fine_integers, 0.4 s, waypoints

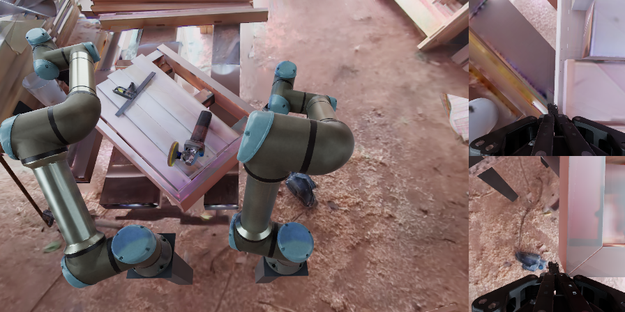R 542 -250 88, 0 -1 -100, 70 72 -1, 1. L 722 674 98, 3 2 -100, -69 -72 -4, 0. Camera -174 -48 1048, 50 -2 -87, -1 -100 1
54222,-25014,8818,-11775,-29103,100,73,72206,67411,9824,-28903,11550,-357,0

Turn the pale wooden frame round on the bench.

55943,-25200,8907,-11336,-29303,102,7,70553,67620,9624,-29244,11123,-209,18
